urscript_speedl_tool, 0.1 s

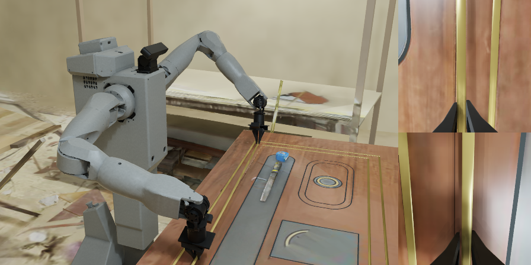R -6 853 1170, 1 97 24, 94 7 -32, 12. L 311 823 2112, -4 95 -31, -94 6 32, 9. Base. Camera 869, 0 34 94, 100 0 0

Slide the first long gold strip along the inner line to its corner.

speedl(in_tool([-0.008, -0.007, 0.007, 0.00, 0.00, 0.00]), a=5) # right
rq_move(223) # right
speedl(in_tool([-0.010, -0.002, 0.056, 0.00, 0.00, 0.00]), a=5) # left
rq_move(239) # left
set_base([0.000, 0.000, 0.00])
